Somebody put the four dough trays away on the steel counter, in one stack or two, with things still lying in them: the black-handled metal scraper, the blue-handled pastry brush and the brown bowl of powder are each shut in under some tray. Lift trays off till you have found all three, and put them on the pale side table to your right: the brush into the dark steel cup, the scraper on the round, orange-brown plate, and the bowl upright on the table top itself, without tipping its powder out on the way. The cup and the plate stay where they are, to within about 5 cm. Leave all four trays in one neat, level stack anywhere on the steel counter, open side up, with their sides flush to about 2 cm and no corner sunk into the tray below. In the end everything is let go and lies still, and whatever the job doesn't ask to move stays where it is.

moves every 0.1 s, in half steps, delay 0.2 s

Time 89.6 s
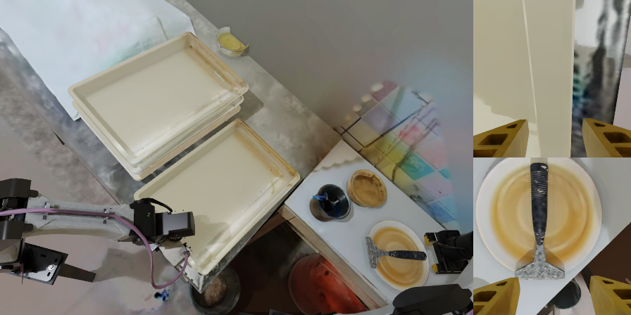C561 R683678276523597499501499400052 L496716293521597516431526433039

R501488502 L508498498
R501488502 L508498498
R501490502 L508498498
R501492502 L508498500
R501492502 L506496500
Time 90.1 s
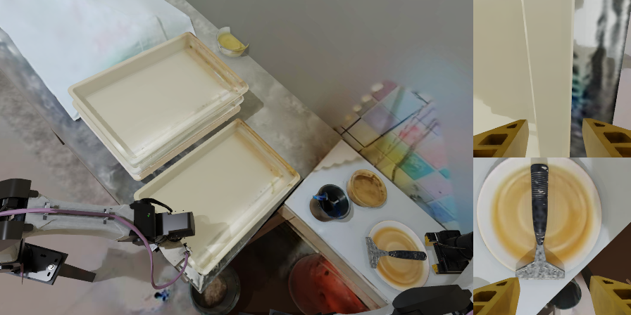C561 R683677276523597500501499400052 L496716292521597515431525433039

R501492502 L506496500
R501492502 L504496501
R501492502 L504496501
R501492502 L504496501
R501494502 L504496501
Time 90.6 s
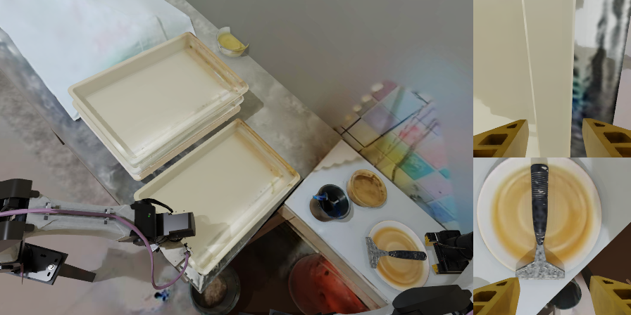C561 R683677275523597500501500400052 L497716292521597515431525432039

L504496501
L504496501
L504496501
L502498501
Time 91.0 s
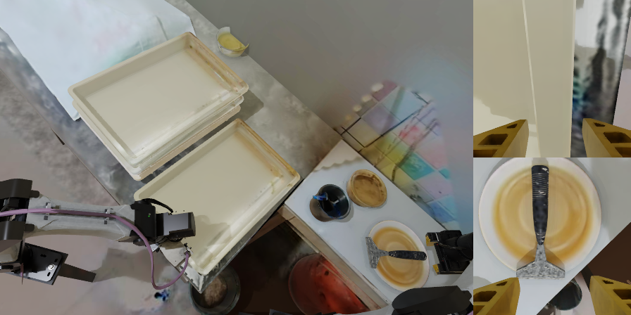C561 R683676275524597500501500400052 L497715292521597515431526432039

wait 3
L502498501501500498461
L502498501501498498461
L500500500500500500483
L500500500502500499484
L519484509506498490484
